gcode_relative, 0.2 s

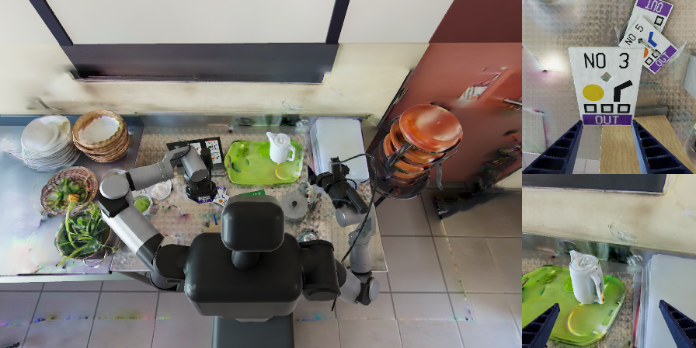R 438 -300 270, 92 29 -26, 30 -95 0, 103. L 327 184 142, -5 -1 -100, 16 -99 0, 53. Camera -162 -31 1309, 47 -2 -88, -1 -100 2

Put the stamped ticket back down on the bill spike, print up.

T2 G91 G1 X-1.8 Y-5.7 Z-2.2 A-0.2 B0.6 C-0.2 S45.6
